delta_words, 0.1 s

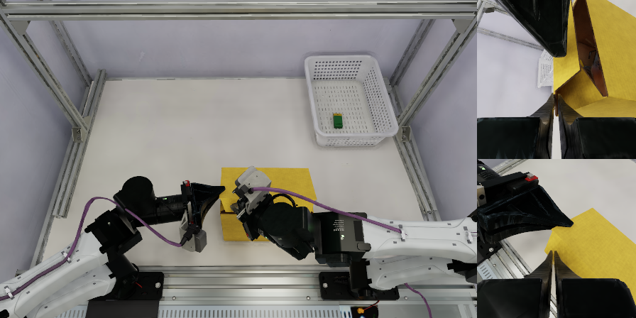R -13 674 283, -71 33 63, 67 2 74, 0. L -46 700 333, 98 11 19, -1 90 -43, 3. Camera 954, -1 86 51, 100 1 0

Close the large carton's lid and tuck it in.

R right 2 down 12 away 1 ccw 1 tipright 2 L left 1 up 1 away 2 ccw 1 close 3
